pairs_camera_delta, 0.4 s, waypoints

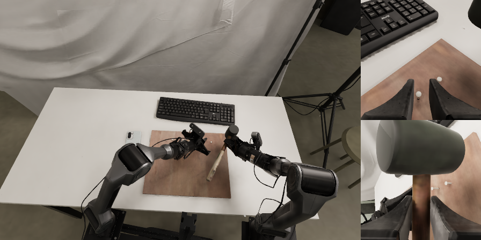R 218 104 925, -58 -31 75, 44 66 61, 19. L 112 92 1000, 59 -14 80, 69 60 -40, 16. Camera 946, 1 -56 -83

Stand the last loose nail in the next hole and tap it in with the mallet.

R: position x=-3 y=-1 z=+1 rotation rx=+0.0 ry=-0.3 rz=-0.4 grip=-19 | L: position x=-48 y=+5 z=-21 rotation rx=-20.3 ry=-12.2 rz=-5.5
